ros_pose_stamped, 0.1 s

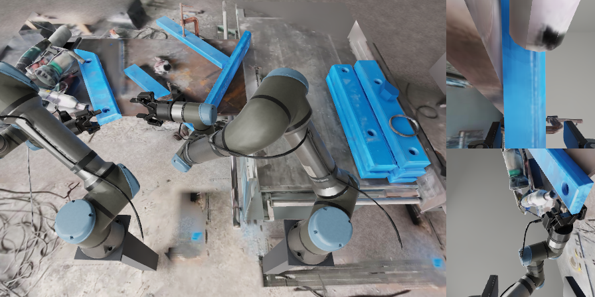R 437 291 221, 24 95 -20, -28 -14 -95, 65. L 548 528 23, 55 -84 0, 0 0 100, 64. Camera -188 -46 955, 52 -1 -85, 2 -100 2
right_pose: {position: {x: 0.4367, y: 0.2911, z: 0.2206}, orientation: {x: -0.754, y: 0.186, z: -0.001, w: 0.630}}
right_gripper: {position: 0.0651}
left_pose: {position: {x: 0.5479, y: 0.5284, z: 0.0226}, orientation: {x: 0.676, y: 0.202, z: 0.203, w: 0.679}}
left_gripper: {position: 0.0644}

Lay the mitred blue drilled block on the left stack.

right_pose: {position: {x: 0.4367, y: 0.2911, z: 0.2206}, orientation: {x: -0.753, y: 0.185, z: -0.001, w: 0.631}}
left_pose: {position: {x: 0.5548, y: 0.5185, z: 0.0228}, orientation: {x: 0.676, y: 0.201, z: 0.203, w: 0.679}}
left_gripper: {position: 0.0608}
